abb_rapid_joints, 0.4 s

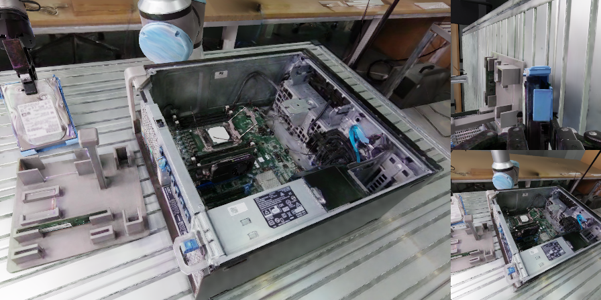R joints -32 -80 130 -93 -46 -237, 136 -384 76, 86 7 -50, -50 -4 -86, 25. Camera 723 -266 494, -55 38 -74, 42 89 16
MoveAbsJ [-31.7,-79.5,129.9,-93.3,-46.0,-236.7], vmax, fine, tool0;
g_MoveTo 25.2;

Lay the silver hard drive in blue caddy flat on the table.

MoveAbsJ [-31.7,-77.7,130.4,-95.5,-46.0,-236.8], vmax, fine, tool0;
g_MoveTo 65.0;
